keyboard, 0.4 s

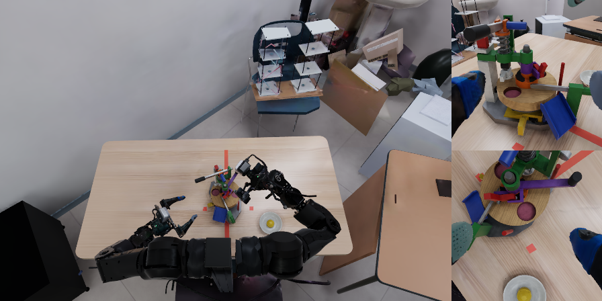R 45 981 441, -47 82 33, 58 1 81, 85. L -166 1020 362, 83 -6 56, 56 1 -83, 83. Camera 1224, -2 86 52, 100 2 0

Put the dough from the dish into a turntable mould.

R> d27 f31 s21 q1 l1 x9
